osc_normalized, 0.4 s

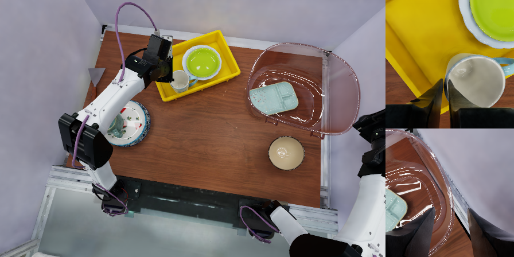R 351 -542 235, 75 -47 -46, -54 -84 -4, 44. L 481 148 113, 55 -9 -83, 0 -99 11, 6. Camera 134 -12 794, 20 5 -98, 15 -99 -2

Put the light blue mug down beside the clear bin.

[0.000, 0.000, 0.000, 0.000, 0.000, 0.000, -0.02, 0.002, 0.009, 0.290, 0.019, -0.029, 0.001, 1.00]
